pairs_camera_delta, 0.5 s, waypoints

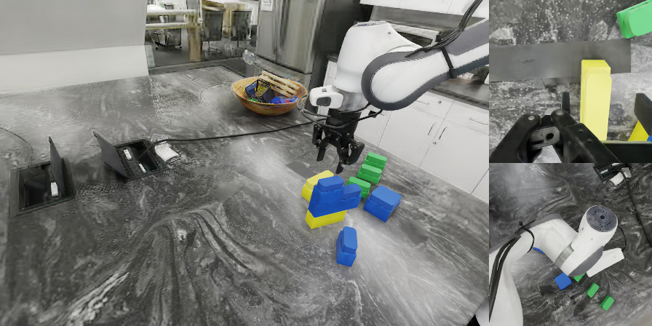R 234 4 727, -5 82 57, 57 49 -66, 64. Camera 497, 5 -82 -57

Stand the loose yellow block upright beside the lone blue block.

position x=-4 y=+51 z=+34 rotation rx=+0.4 ry=+0.2 rz=-0.1 grip=+1
